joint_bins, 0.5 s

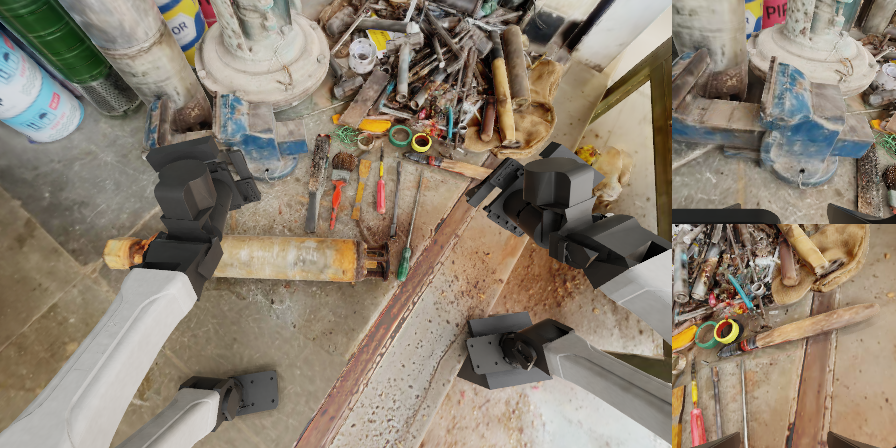R joints 14 62 45 -30 22 47, 294 -269 142, 71 -22 -67, -54 -78 -31, 74. L joints -13 79 49 4 -12 -12, 404 238 168, 90 0 -43, 5 -99 10, 74. Camera 98 70 663, 35 -5 -94, -14 -99 0

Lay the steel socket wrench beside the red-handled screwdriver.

done
